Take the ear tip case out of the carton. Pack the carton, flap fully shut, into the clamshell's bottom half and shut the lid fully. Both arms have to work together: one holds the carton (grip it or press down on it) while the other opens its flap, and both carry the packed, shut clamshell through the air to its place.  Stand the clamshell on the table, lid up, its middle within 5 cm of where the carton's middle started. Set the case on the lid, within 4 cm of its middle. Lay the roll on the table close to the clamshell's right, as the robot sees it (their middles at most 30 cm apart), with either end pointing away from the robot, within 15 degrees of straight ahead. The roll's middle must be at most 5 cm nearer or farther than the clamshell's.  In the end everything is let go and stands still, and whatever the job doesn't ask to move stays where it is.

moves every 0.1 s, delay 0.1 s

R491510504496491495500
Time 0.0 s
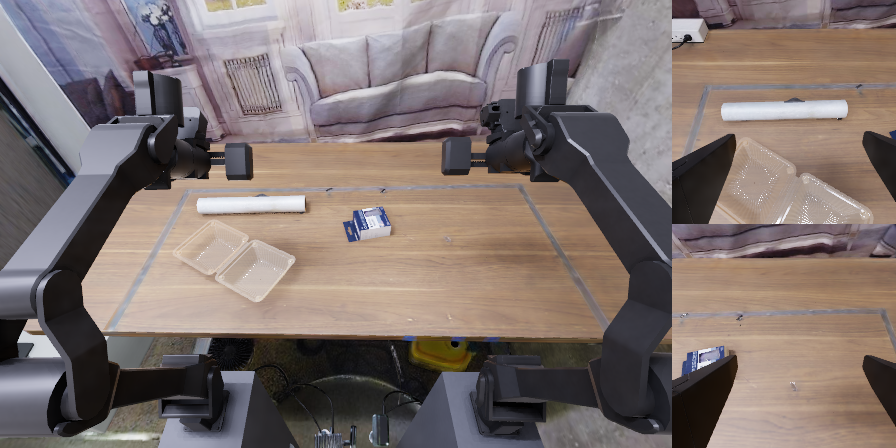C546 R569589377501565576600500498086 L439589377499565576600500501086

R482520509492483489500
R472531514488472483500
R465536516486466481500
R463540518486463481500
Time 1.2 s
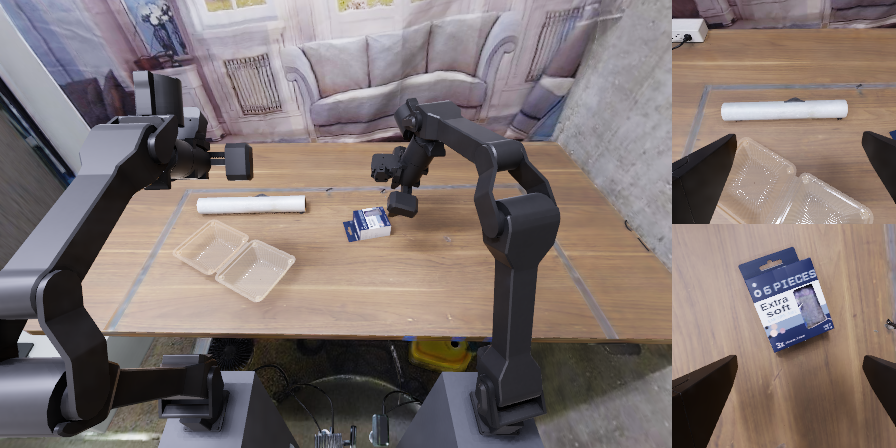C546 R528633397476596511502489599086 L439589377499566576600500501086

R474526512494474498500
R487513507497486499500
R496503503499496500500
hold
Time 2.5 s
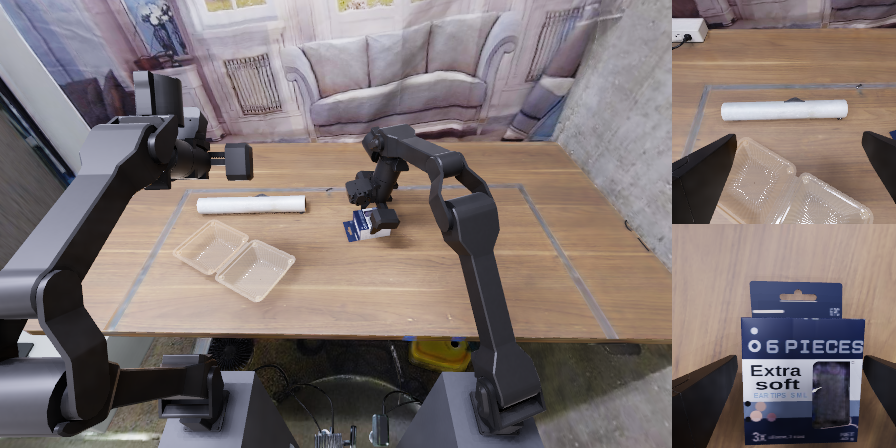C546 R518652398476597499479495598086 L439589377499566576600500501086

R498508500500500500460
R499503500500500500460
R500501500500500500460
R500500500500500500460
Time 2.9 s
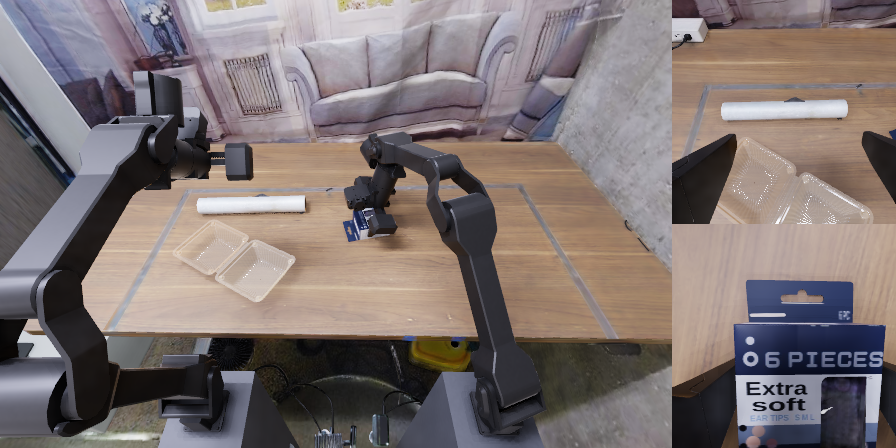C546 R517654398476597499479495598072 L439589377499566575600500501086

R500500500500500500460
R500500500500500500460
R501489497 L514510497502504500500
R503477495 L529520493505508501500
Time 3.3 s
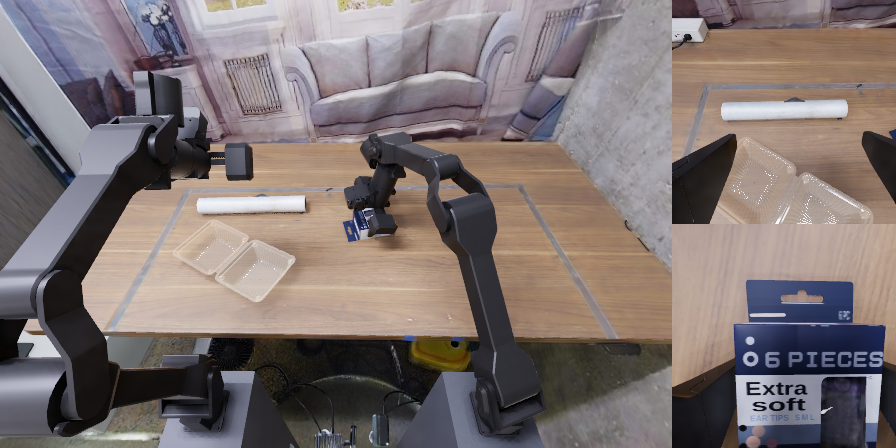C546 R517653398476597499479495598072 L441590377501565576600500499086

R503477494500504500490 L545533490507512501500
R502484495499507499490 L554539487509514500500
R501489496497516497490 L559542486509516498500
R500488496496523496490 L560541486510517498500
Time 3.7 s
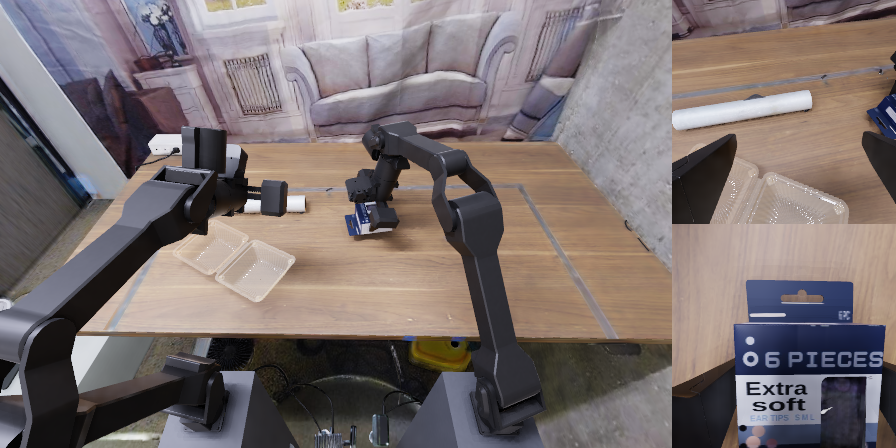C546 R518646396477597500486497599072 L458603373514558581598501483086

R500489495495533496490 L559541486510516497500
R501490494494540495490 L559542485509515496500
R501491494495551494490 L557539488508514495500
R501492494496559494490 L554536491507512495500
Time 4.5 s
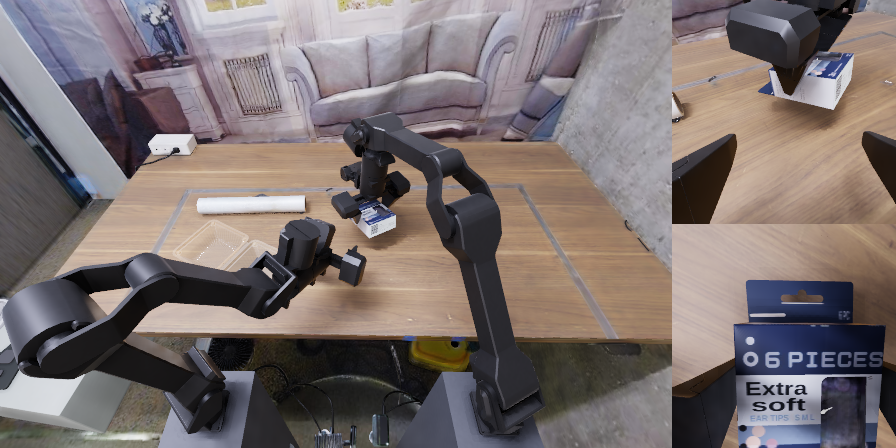C546 R519639392499600508591498542072 L500632367545539580587500451086

R500496495505544498490 L519511510
R501496496506544499490 L506503504
R501496496507544500490
R501496496508543501490
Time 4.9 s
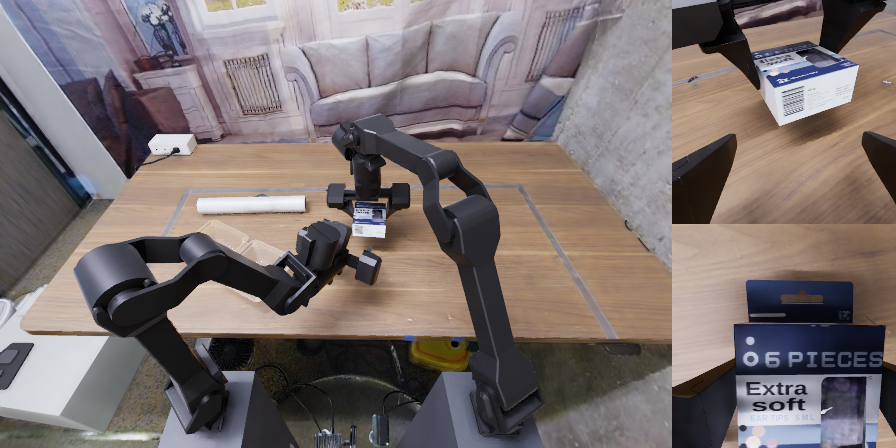C546 R519638390510599513598493481072 L507636370545539580587499451086

R501497497505526501490
R500499499502508500490
hold
hold
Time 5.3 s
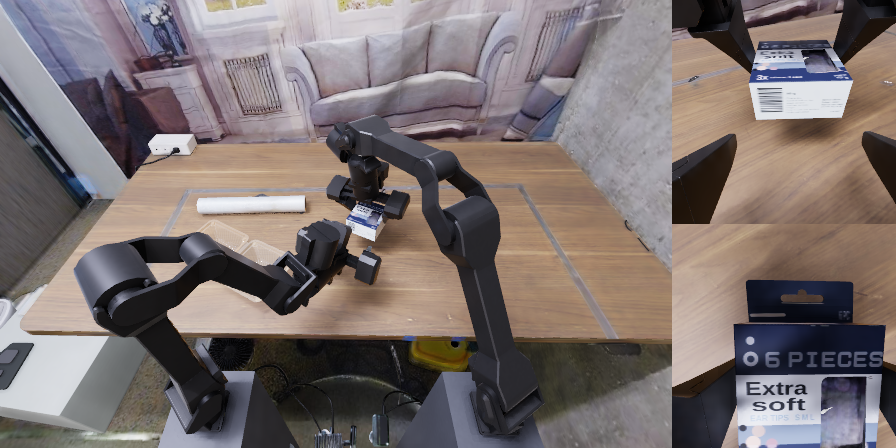C546 R519637389515598516588494453072 L507636370545539580587499451086

hold
hold
L508501511501498499500
L514504521501496498500
L512501521501497498500
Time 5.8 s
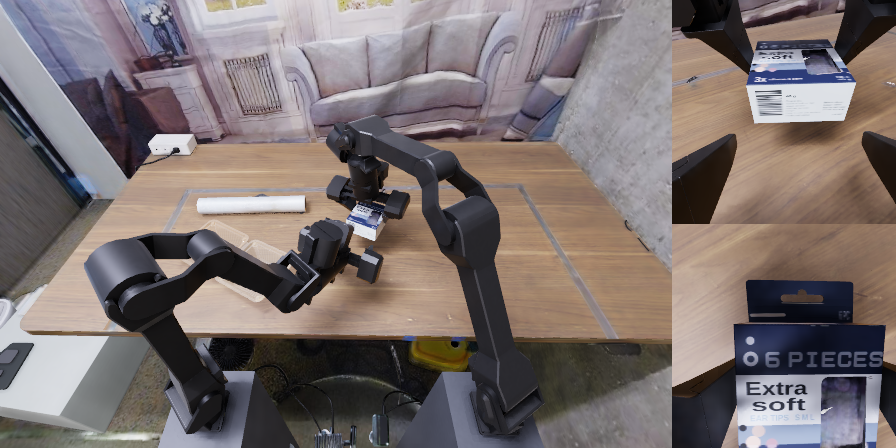C546 R519637389515598516588494453072 L508637372544538581588499453086

L507500514
L503500508500499500495
L502500504500500500495
L500500502500500500495
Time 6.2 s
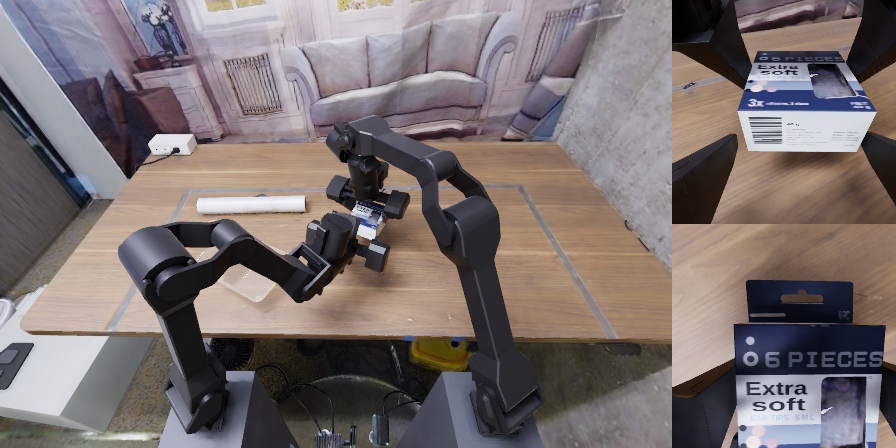C546 R519637389515598516588494453072 L511637377543537582589498455081

L500500500500500500495
L500500500500500500495
L499501500500500500495
L499501500500500500495
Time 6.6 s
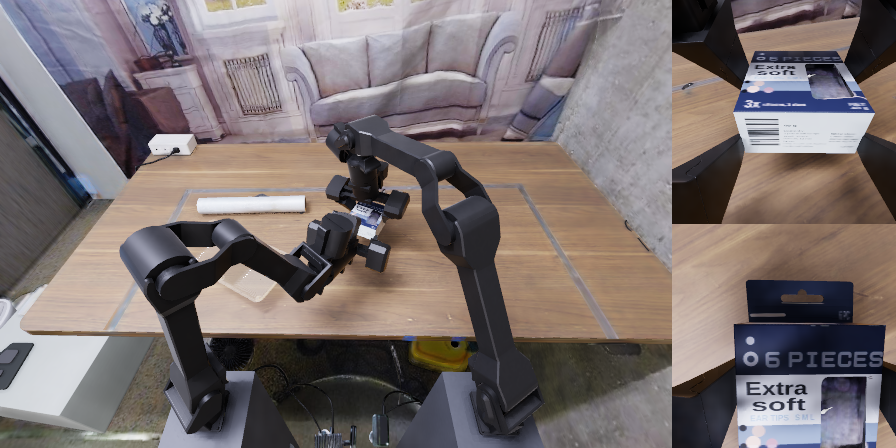C546 R519636389515598516588495453072 L512637378543537582589498455075

L500500500500500500495
L500499500500500500508
hold
L499500497
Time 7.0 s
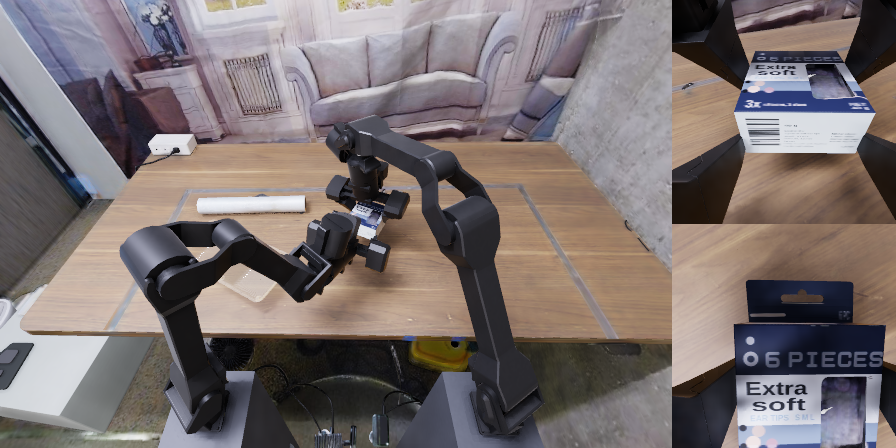C546 R519636389515598516588495453072 L512637378543537582589498455073

L498500494
L496498491499500501500
L494497490498500501500
L494493488498500501500
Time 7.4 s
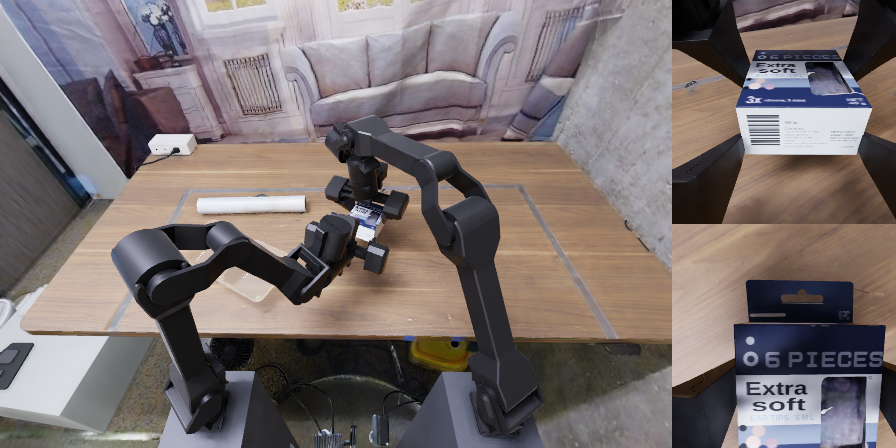C546 R519636388514598516588495453072 L510637375542538582589499455074

L494490487498500501500
L495485490497500501500
L496481493
L499481498498500500500
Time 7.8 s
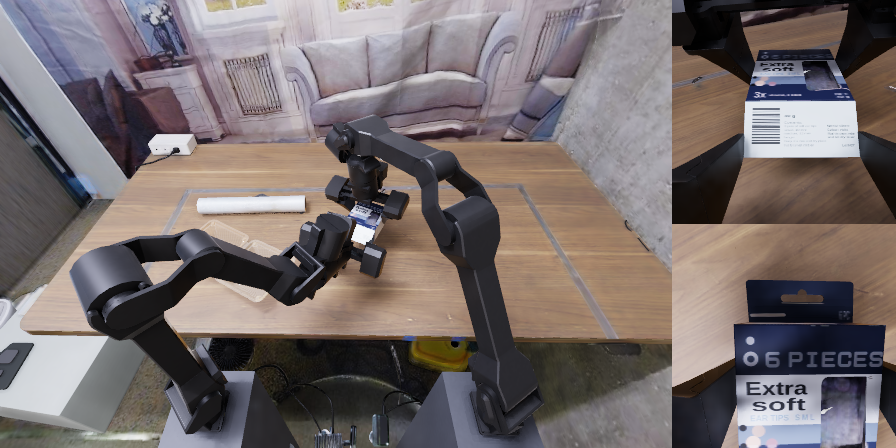C546 R519636388514598516588495453072 L508632371541543580589499454074

L501480501498500500500
L501484503
L501489504
L501493502500500499514
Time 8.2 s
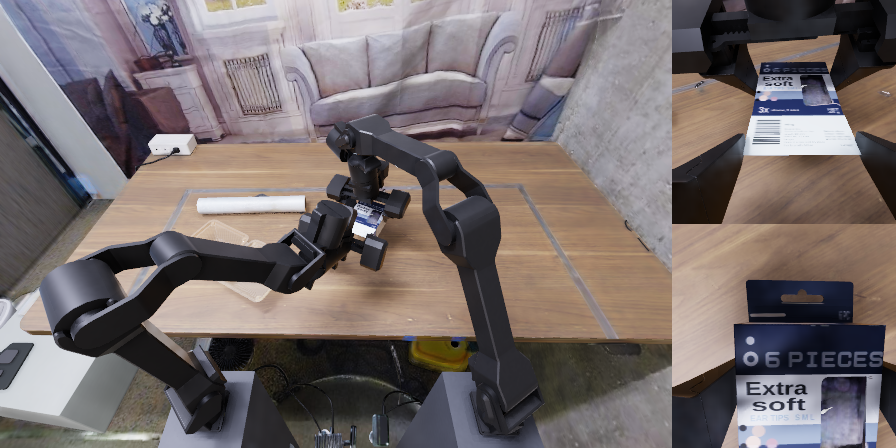C546 R519636389515597517588495453072 L508628371541545579589499454074

L501495501501500499512
L500497501501499499507
hold
hold
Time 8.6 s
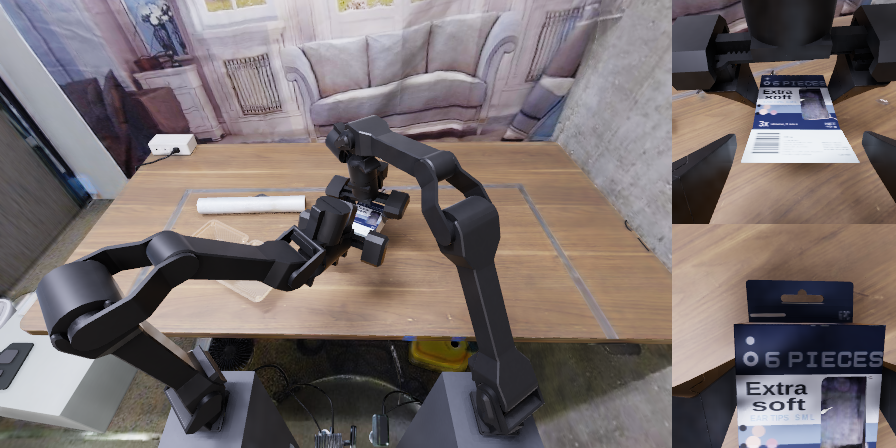C546 R519637389515598516588495453072 L508625372541544580589498455086

hold
hold
R515502499501493500490 L494499489
R530504497502486500490 L489498476
R548507496503478499490 L488490477503500499495
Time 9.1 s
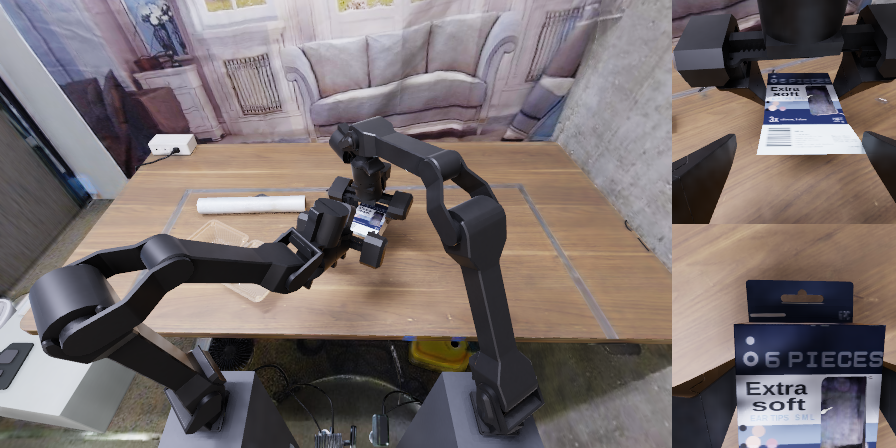C546 R523637388514597518591495458072 L507625369541544580589498455086

R557508495505473498490 L490482483507500497495
R552512491509474498490 L495486491506500497495
R543515487513477498490 L498496497502500499495
R530519482517482498490 L500500500500500500495
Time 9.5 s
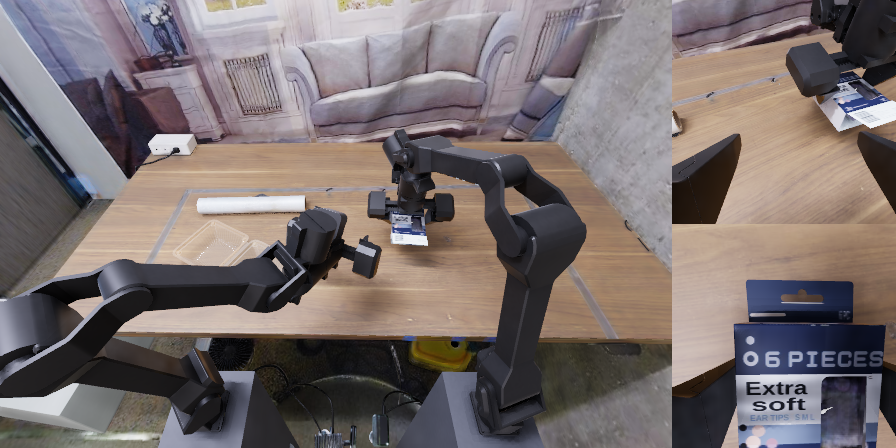C546 R543640385507595530600496491072 L504620363543537582589498454076

R524522479520484498490 L500500500500500500495
R513511485520490499490 L499500501500499500495
R505498493520496501490 L500499501500500500495
R500492497519500502490 L500499500500500500495
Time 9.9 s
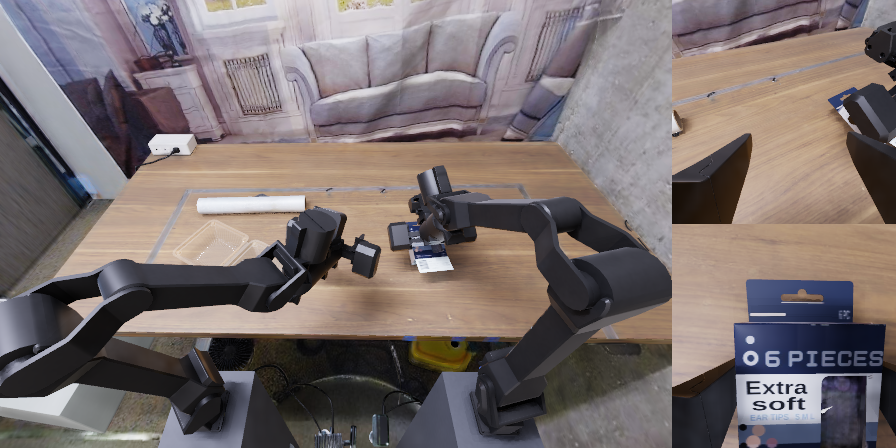C546 R551645378500582557599494509072 L504620363543537582589498455069

R500493497518501502490 L500501499500500500495
R500492500515501502490 L499500500500500500495
R501493502513500502490 L500500500500500500495
R500494507509500501490 L500499500500500500495
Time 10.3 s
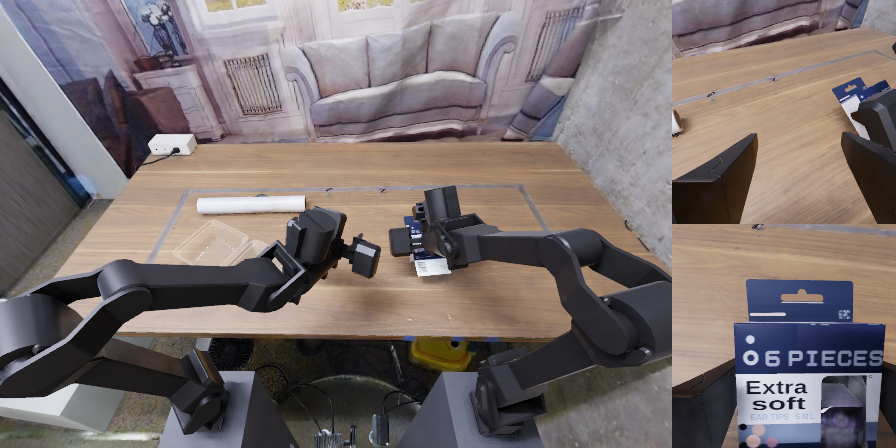C546 R551642378498568574600495507072 L504620363543538582589498455053

R499495511506500500490 L500499500500500500495
R498494517503500500490 L500500501500500500495
R498495520502500500490 L500501500500500500495
R498495522502500500490 L500500500500500500495
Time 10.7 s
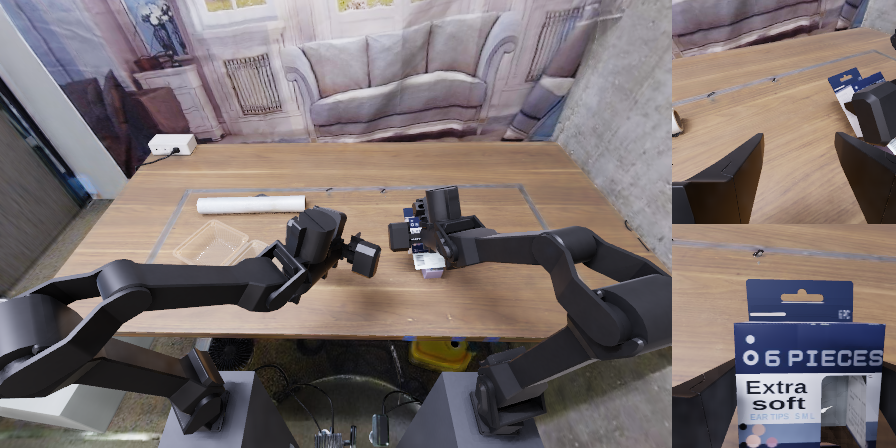C546 R551640383498563577600495506072 L504620363543537582589498455047

R498496521502500500490 L500501500500500500495
R499497513 L500500500500500500495
R500498505 L500500500500500500495
hold
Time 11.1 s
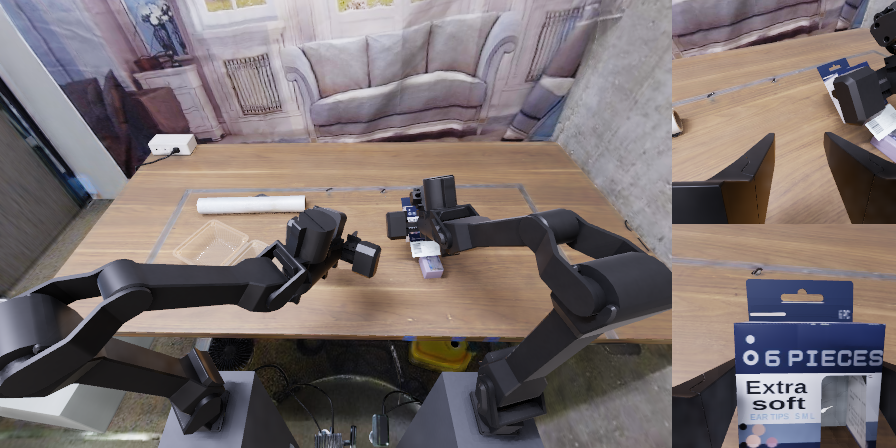C546 R550639390498561579600495506072 L504620363543538582589498455036

hold
hold
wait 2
R498492503493503500490
R494482506485506501490
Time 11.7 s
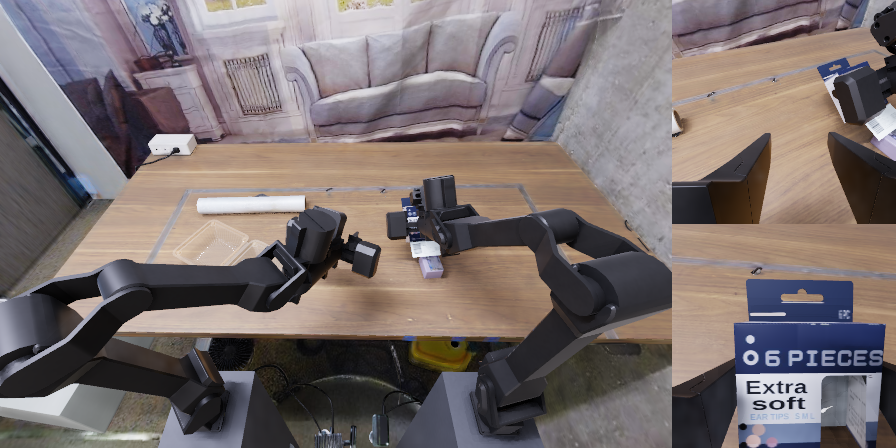C546 R550638391499563578600495506072 L504620363543538582589498455038

R486480505479510503490
R480485502476512504490
R466493499475516507490
R456502495474520509490
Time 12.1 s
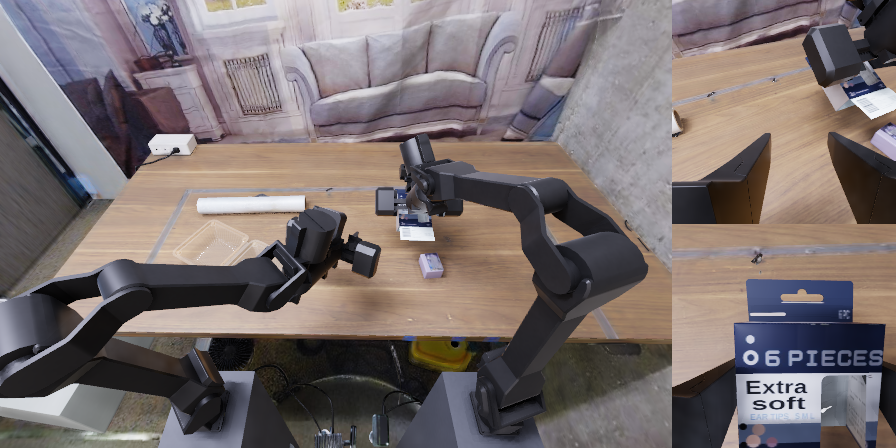C546 R543632392505582557600499493072 L504620363543538582589498455038

R452508492476522507490
R454508492478523504490
R462507494483520500490 L506501511
R469506495487517498490 L511502522
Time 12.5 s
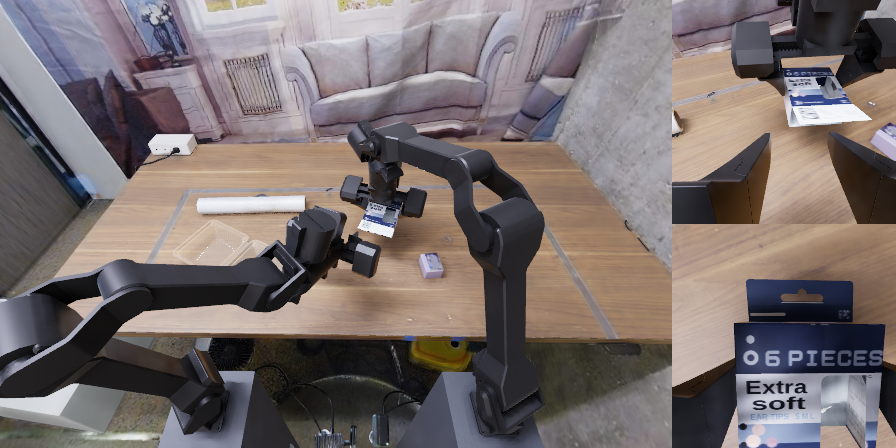C546 R523635389512597523591498459072 L504621365542538582589498455038

R484503497493509499490 L512503524
R496501499498503500490 L511507520
L505517509
L501524500
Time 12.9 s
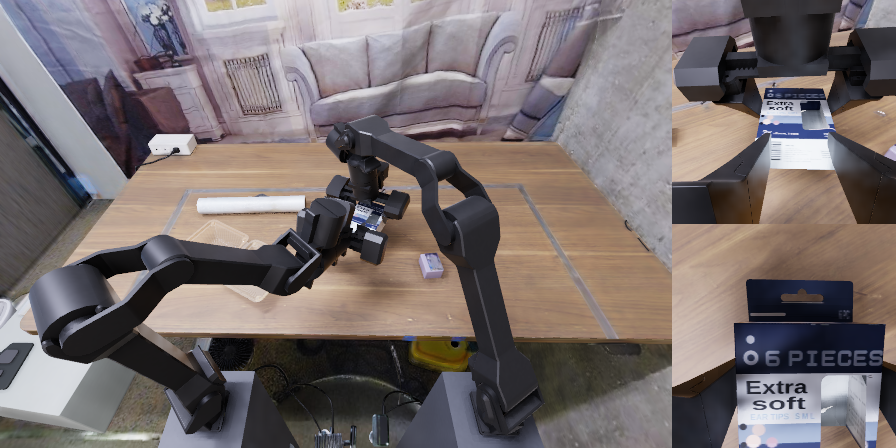C546 R519637389515598516588494453072 L508623372542538582589498455038

L499527498
L501526501
L503520506
L505514510
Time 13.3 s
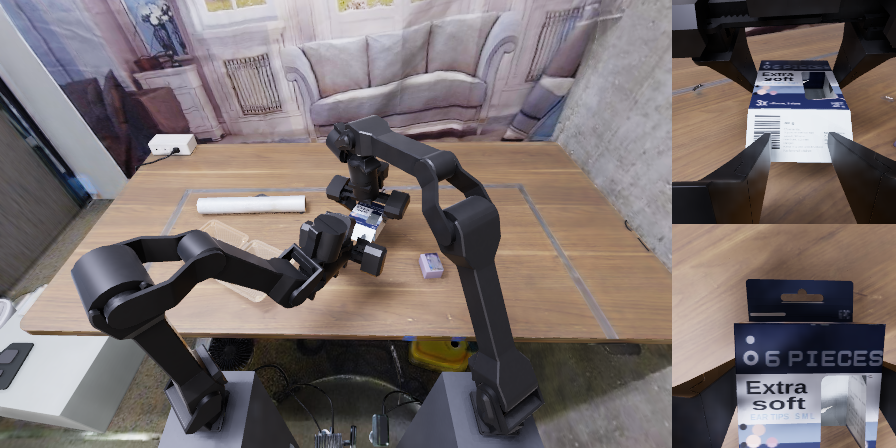C546 R519636389515598516588494453072 L509633372543538582589498455038

L506508512
L506504513
L504502508
L502499503
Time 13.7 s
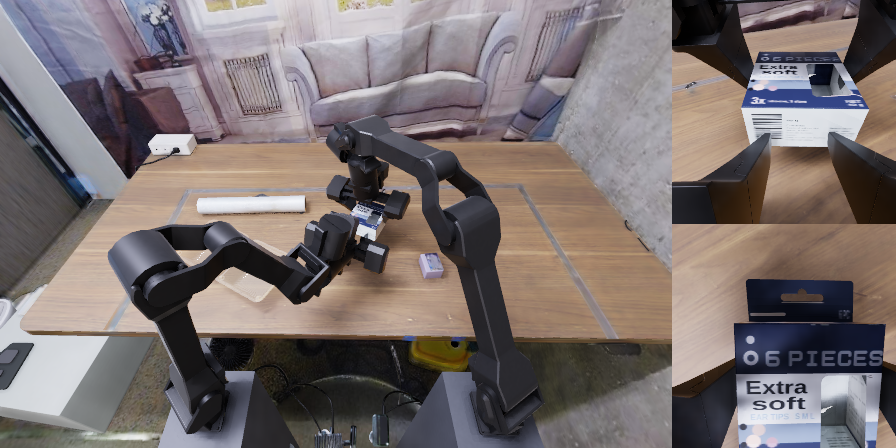C546 R520636389515597517588494453072 L511636376543538582589498455038

hold
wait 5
L495495491
L490490481
L477486476501501507500
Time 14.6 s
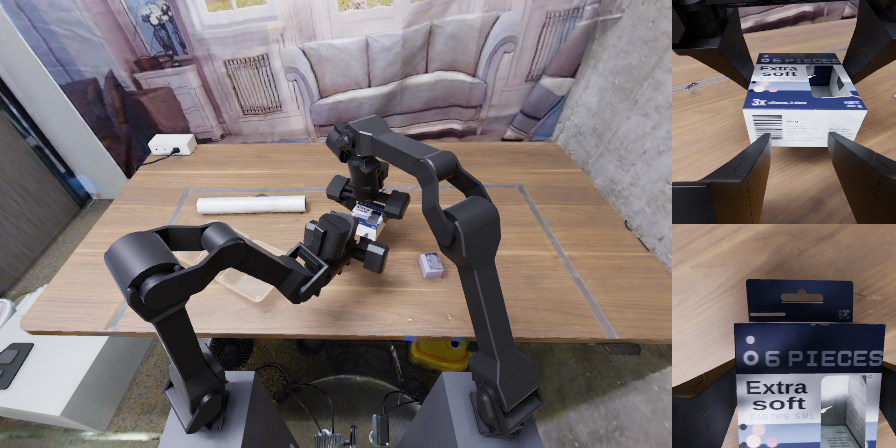C546 R519636388515598516588494453072 L510635375543538582589498455038

R502500502 L466484475501503514500
L445488488500506529500
L431493500498509541500
R488501494500492500490 L423495506495511544500
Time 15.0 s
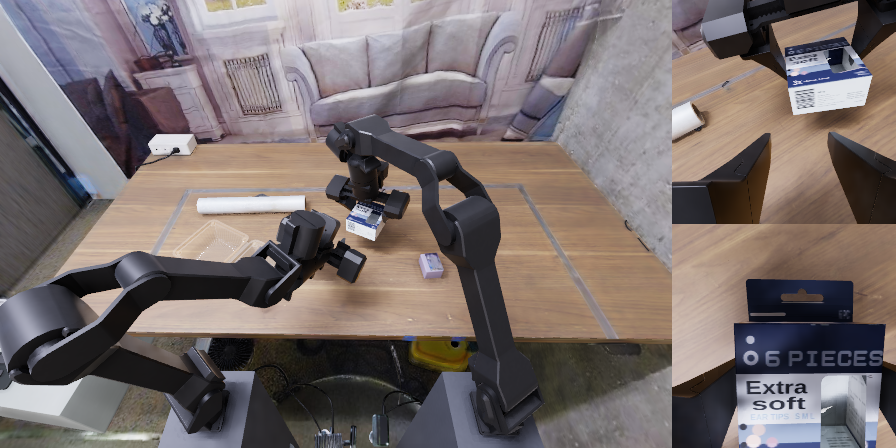C546 R519636389515598516588495453072 L493629368536548580584522450038

R475499488501483501490 L422494506492511542500
R460498480503472502490 L422494506489512536500
R451496477504466503490 L423493506487513532500
R448497475505464503490 L424493505486514525500
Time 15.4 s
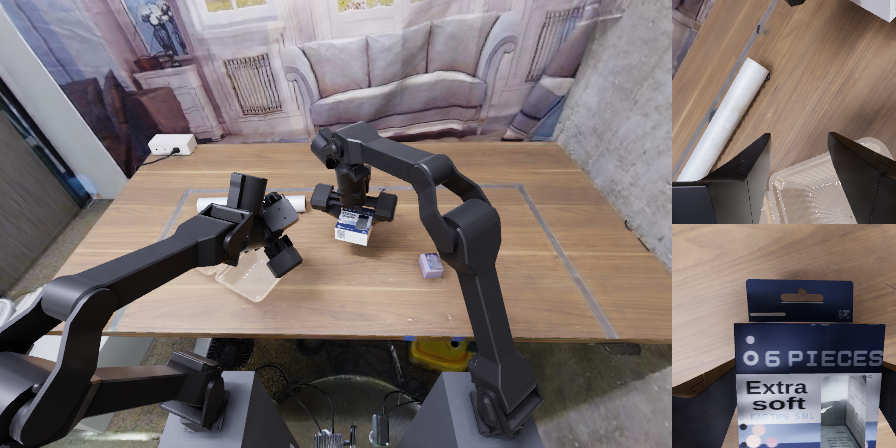C546 R508636383508597521598497478072 L462626371516571568552553433038

R447497474505464503490 L424493505485515521500
R449497474506465502490 L426497508485518515500
R448496474507465502490 L429501511485521511500
R448497474507465502490 L435510517486527506487
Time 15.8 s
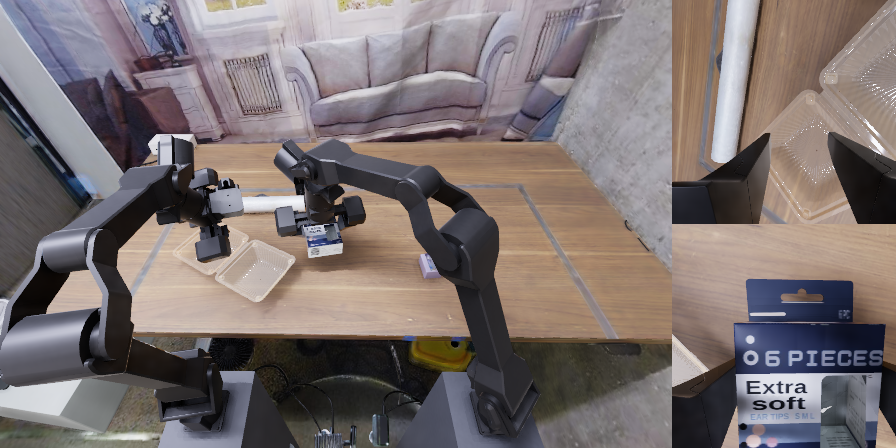C546 R484635373489595528594500534072 L429624376510588547517545412038

R447496474508466503490 L440515521487531503487
R447496474508467503490 L446524526490535498487
R447497474509467503490 L450529529492538495494
R456498477508472502490 L459527526495532492491
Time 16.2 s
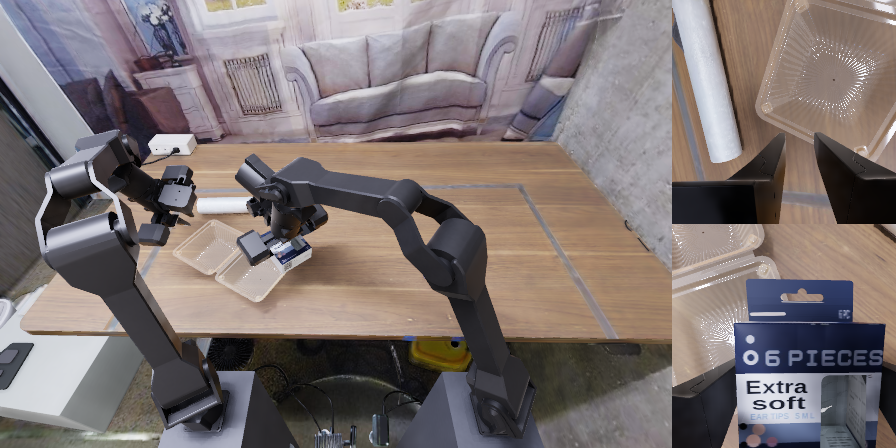C546 R463634363472591529569498573072 L406634386528593525474532409012

R465498482507478502490 L467521522499527492500
R481499490504489501490 L484511511500514495500
R493499497501496500490 L495504502500504498500
hold
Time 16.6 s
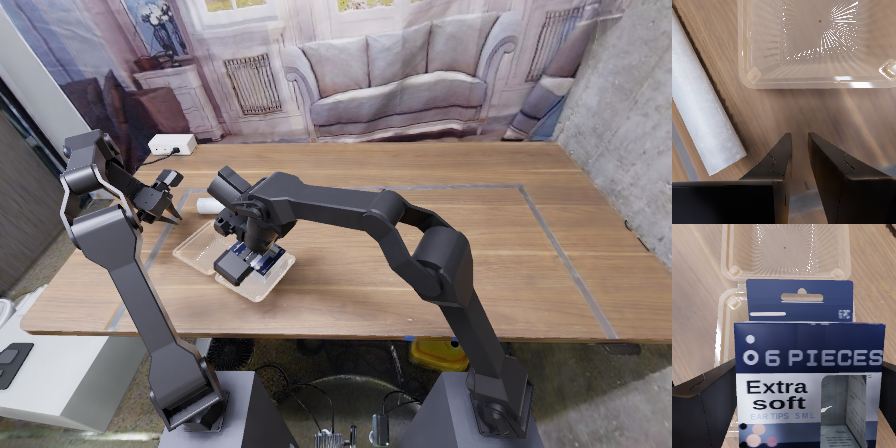C546 R453633358465589528552494585072 L398639391540590515456534417011

hold
hold
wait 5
R499510497
R499520495500499500490
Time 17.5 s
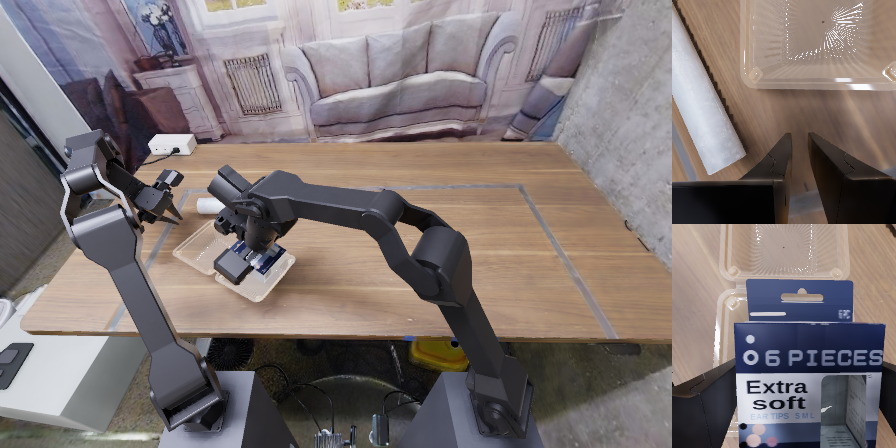C546 R453634358465589528552494585072 L398639391541590515457534416011

R499526497
R499525500
R498520502
R498516501
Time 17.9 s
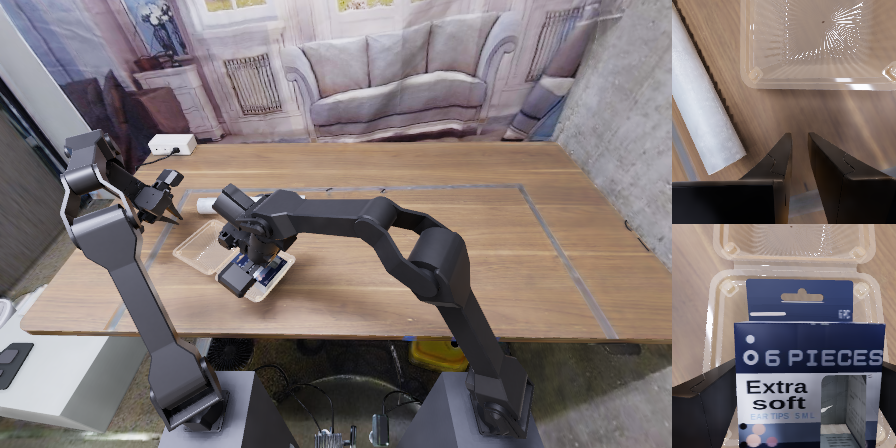C546 R453643357464589527552495585072 L398639391541590515457534416011

R498512501
R498510502
R499506502500500500514
R499502501500500500511
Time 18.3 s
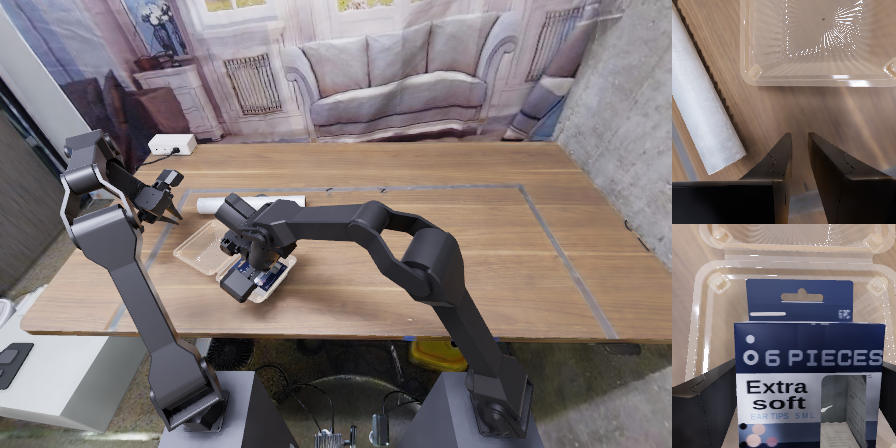C546 R452648358464589527552495585072 L398639391541590515457534416011

R500500500500500500510
hold
hold
hold
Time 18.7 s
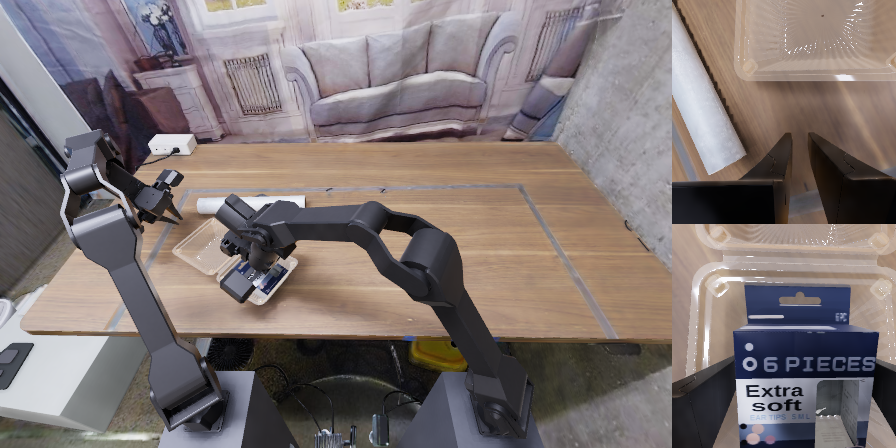C546 R452648358464589527552495585080 L398639391541590515457534416011

hold
R503489498
R506480496
R508472495499503501500
R508469494498505502500
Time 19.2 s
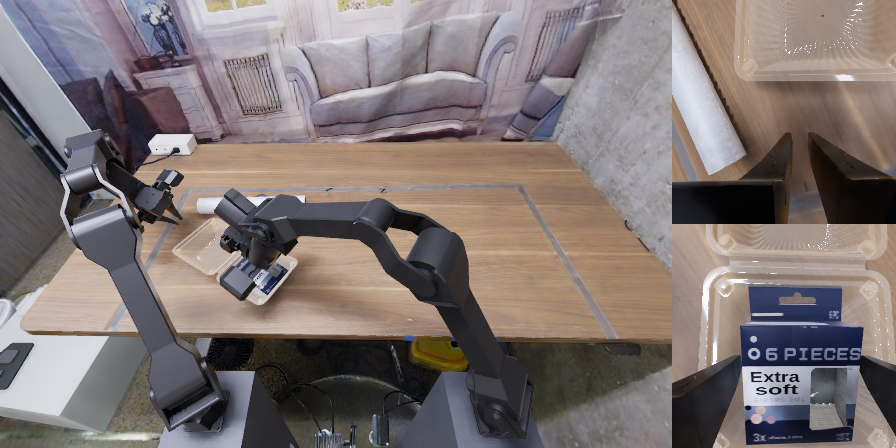C546 R453643357464589527552495585080 L398639391541590515457534416011

R510480493489522507496
R511490493482538512500
R510498494481539512492
R507501496484532509500
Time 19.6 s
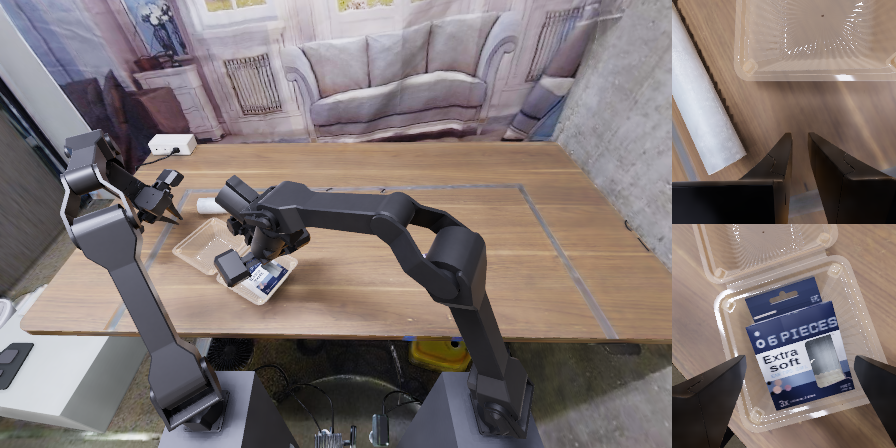C546 R458636354464590526582516555074 L398639391541590515457534416011

R506500497487527508500
R506501497487527508500
R508501495482537511500
R510502495478546513500
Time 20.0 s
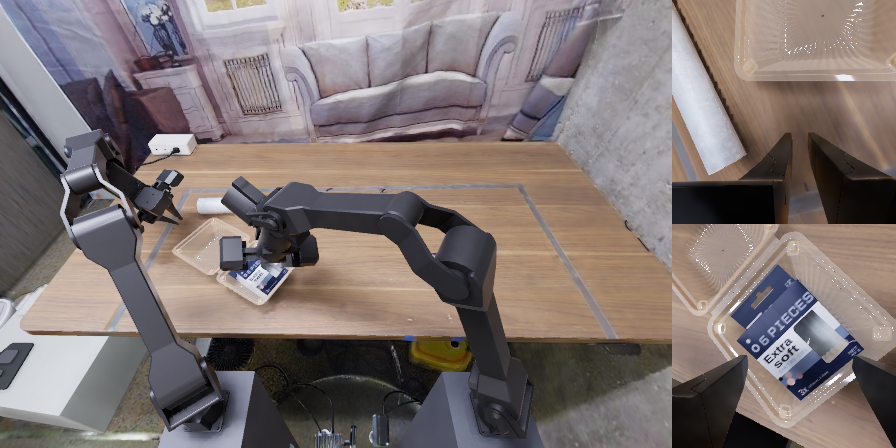C546 R460636352464590525593531521071 L398639391541590515457534416011

R512503494476552514491
R511502494476552514491
R510502493476551514493
R511502494476551514500
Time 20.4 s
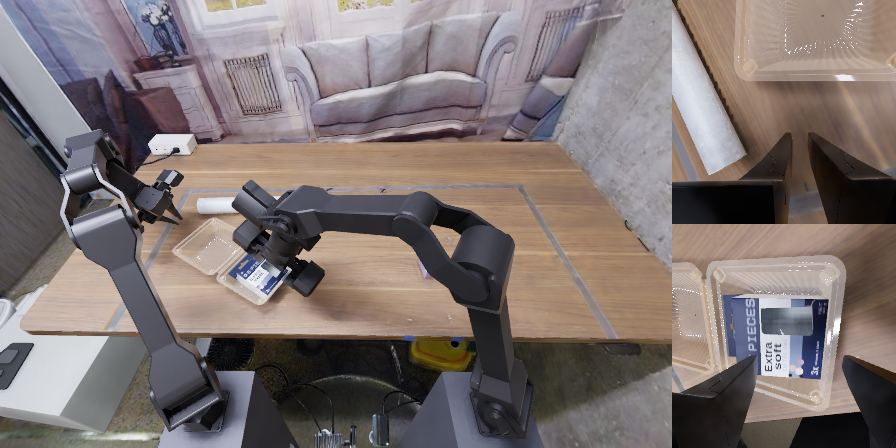C546 R465637349465591523573542446060 L398639391541590515457534416011

R510502496480542511491
R507501496484533508500
R506501497487528507500
R506501496487528507500
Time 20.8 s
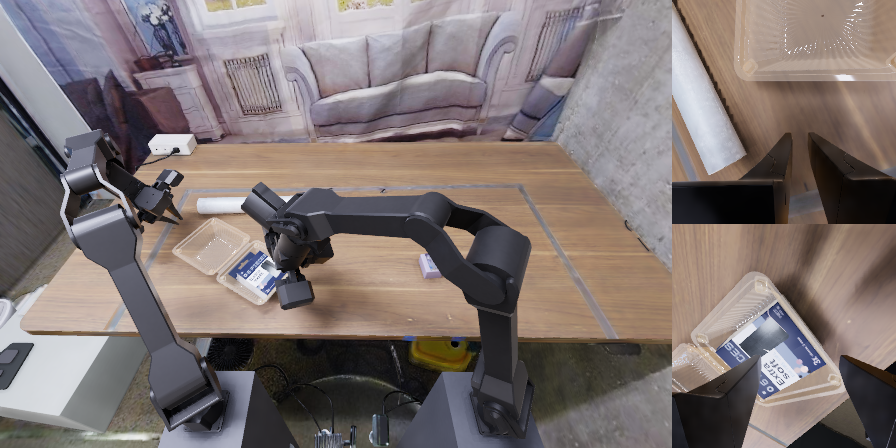C546 R468637347465591522525531408053 L398639391541590515457534416011

R508504496482538509500
R508507495478547511500
R506511496482539509494 L506510496498501499500
R503512498488526506494 L509520493496501498500
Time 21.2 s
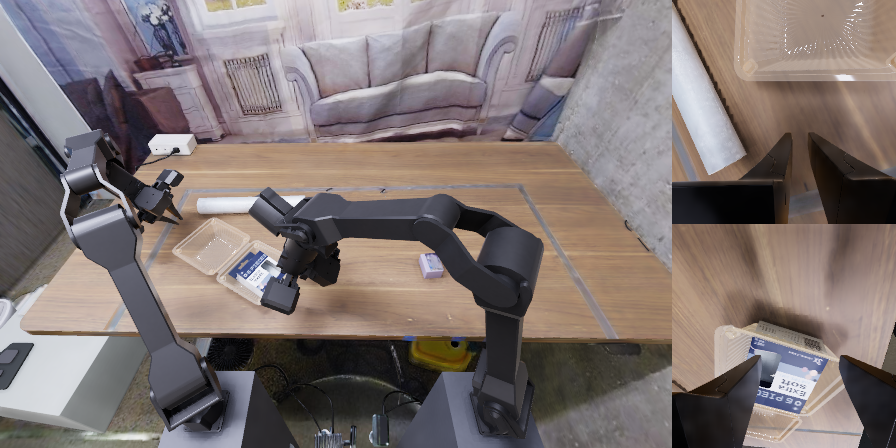C546 R470639345465591520469509405052 L399640391541590515457533416011

R499518501495511503500 L513525491493502497500
R496523503498503501500 L513524491492502497500
R492522505 L514517490489502498500
R490518506 L514511490487502499500
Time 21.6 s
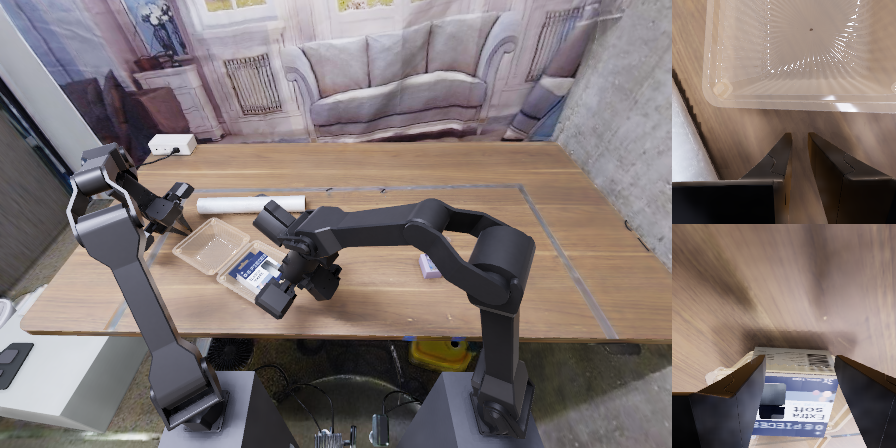C546 R469648346465591519455501411047 L404649387544590504455526414011

R494510503 L513505492490501500500
R498503501 L511503493494501501500
L506501496
L502501499
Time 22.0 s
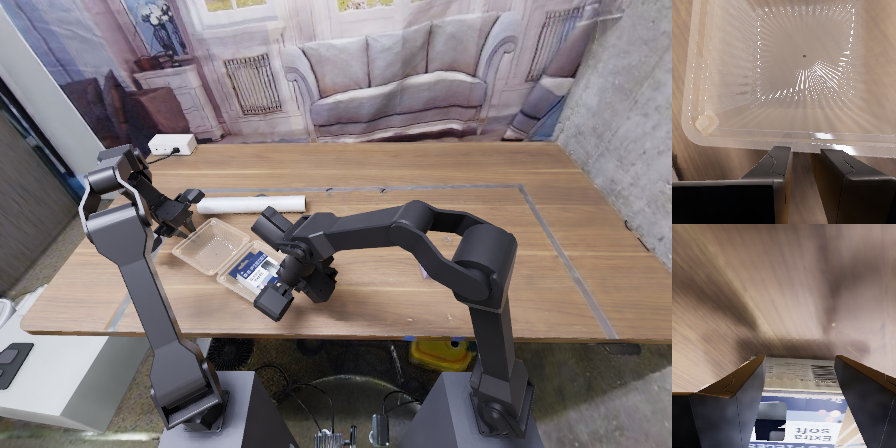C546 R468651347465592519455501411047 L408650385543590495454517413011

hold
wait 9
L502491499503499498500
L503481499507498496500
L504472498509499498500
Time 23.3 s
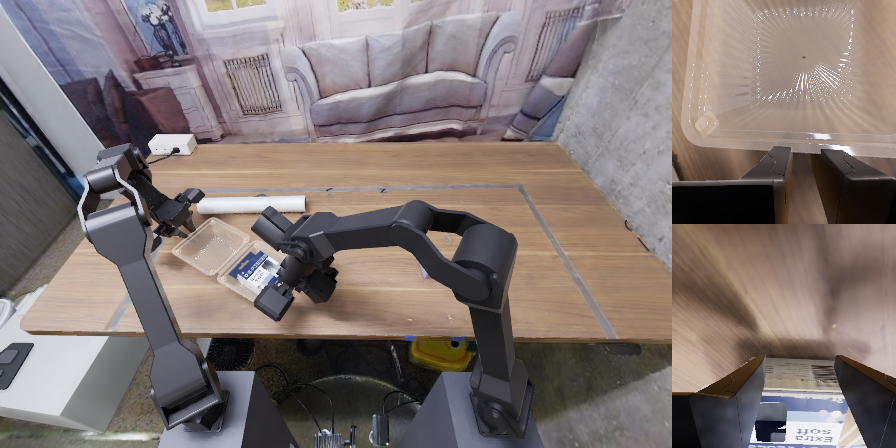C546 R468651347465592519454501411047 L408647384545589499456521413011

L506468497509499500500
R499500500501500502500 L511461494509499503500
R499500500502500504500 L515457491510499505500
R500500500503500505500 L523455487508500504500
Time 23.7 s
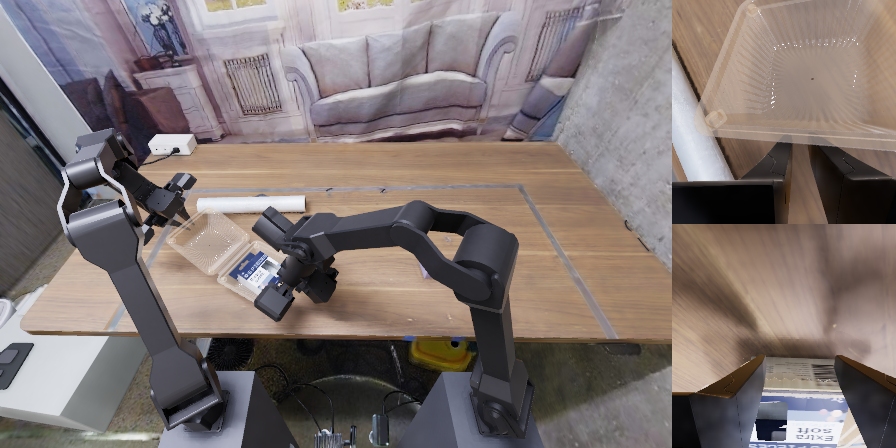C546 R468651347463591520454501411047 L411631383541590512456531416011

R500500500503500505500 L529457483505500502500
R500501500502500505500 L536464479
R500501500502500505500 L540469476
R500501500502500505500 L545479474
